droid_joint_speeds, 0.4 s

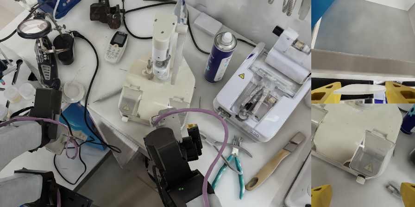R joints 51 79 35 -1 22 4, 265 4 108, 70 28 -66, 53 -82 21, 74. L joints 20 75 15 -16 -39 112, 131 388 13, -3 65 -76, -100 -6 -1, 48. Camera 46 -47 831, 35 15 -92, 41 -91 0

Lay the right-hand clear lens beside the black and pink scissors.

[-0.03, 0.09, -0.03, 0.23, -0.07, 0.23, 0.22, 0.00, -0.01, 0.00, -0.01, 0.00, 0.00, 0.52]
